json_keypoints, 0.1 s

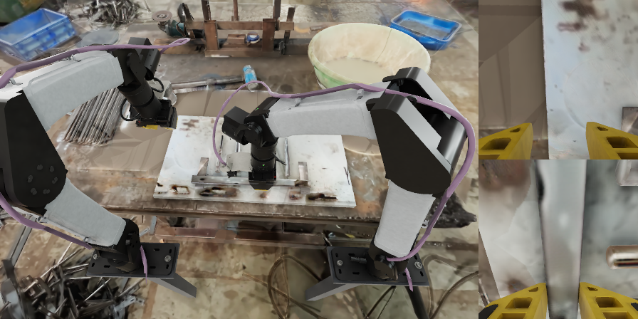R 204 -24 38, 1 0 -100, 100 -4 1, 22. L 320 249 132, 25 -1 -97, -4 -100 0, 37. Camera -124 8 607, 57 4 -82, 3 -100 -3
{"right": {"points": [202.9, -23.7, 157.8, 183.0, -23.2, 37.6, 224.9, -24.7, 38.0]}, "left": {"points": [289.9, 250.7, 247.8, 319.3, 220.8, 131.8, 321.6, 278.1, 131.8]}}

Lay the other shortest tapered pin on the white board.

{"right": {"points": [209.3, -24.7, 159.6, 200.2, -24.4, 39.6, 220.2, -25.1, 39.7]}, "left": {"points": [289.9, 250.7, 247.6, 319.2, 221.2, 131.4, 321.5, 278.2, 131.5]}}
